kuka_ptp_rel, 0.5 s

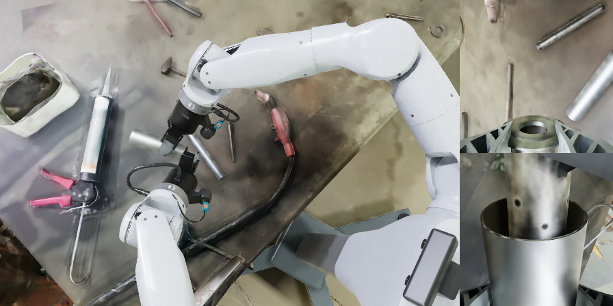R joints 15 -63 -35 -66 -16 -44 0, 563 2 172, 19 71 -67, -13 70 70, 40. L joints -20 -55 33 -85 -4 -36 -21, 494 -7 176, 12 -69 -71, -11 70 -70, 23. Camera 340 89 1055, 9 -17 -98, -87 -49 0

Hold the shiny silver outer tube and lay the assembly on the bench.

R: GRIP(0.0)
L: PTP_REL {A1 0.91, A2 -1.24, A3 -0.20, A4 3.43, A5 0.05, A6 -2.08, A7 0.22}
L: GRIP(0.0)
